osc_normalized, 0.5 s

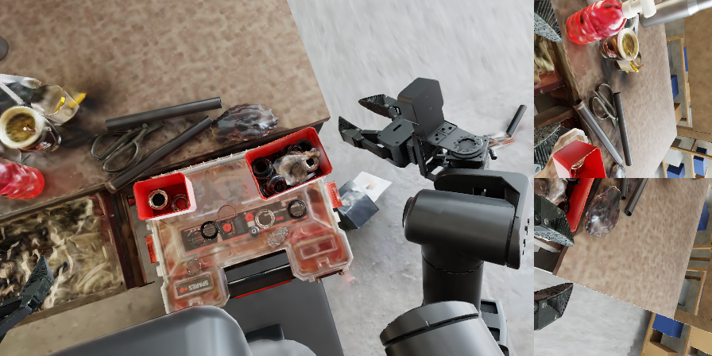R 374 -333 174, 71 28 -65, 42 -91 7, 49. L 276 321 184, 79 -25 -56, -30 -95 -1, 95. Camera 170 -105 773, 19 -5 -98, -26 -97 0

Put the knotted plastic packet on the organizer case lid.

[-0.073, 0.141, -0.065, -0.248, 0.178, 0.493, 0.32, 0.000, 0.000, 0.000, 0.000, 0.000, 0.000, -1.00]
